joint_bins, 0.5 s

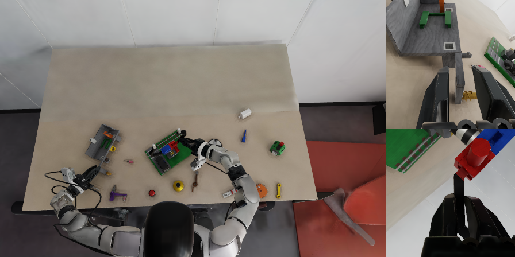R joints -59 -39 44 24 -81 -37 -14, 380 6 107, 47 81 -35, -45 56 70, 10. L joints -18 70 -38 61 -96 6 -76, 264 352 53, 83 -49 -27, -27 -77 58, 22. Camera 26 -43 1092, 38 1 -92, 4 -100 1

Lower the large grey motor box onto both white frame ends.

128 128 128 128 128 128 128 0 121 125 126 127 131 129 135 70
